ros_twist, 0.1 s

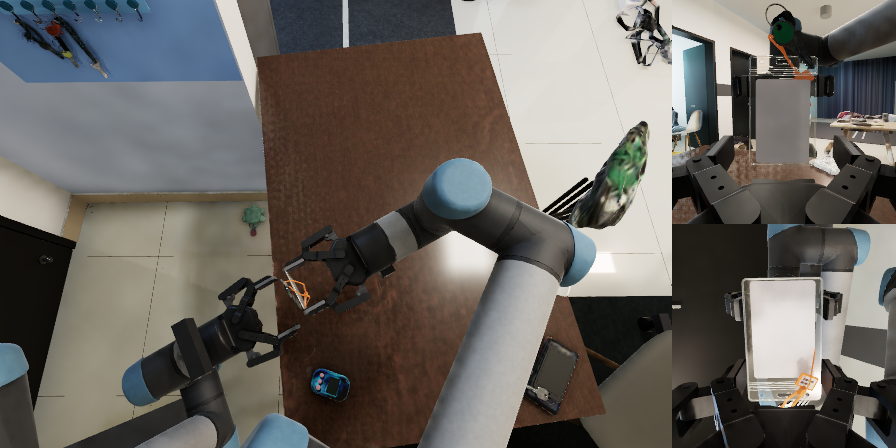R 554 -83 299, -75 65 -7, -66 -76 -1, 63. L 523 -57 245, 74 -65 17, -65 -76 -1, 85. Camera 508 -160 846, 29 11 -95, 35 -94 0

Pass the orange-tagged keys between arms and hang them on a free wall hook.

right_twist: {linear: {x: -0.001, y: 0.000, z: 0.003}, angular: {x: 0.00, y: 0.00, z: 0.00}}
right_gripper: {position: 0.023}
left_twist: {linear: {x: 0.058, y: -0.049, z: 0.015}, angular: {x: 0.00, y: 0.00, z: 0.00}}
left_gripper: {position: 0.085}
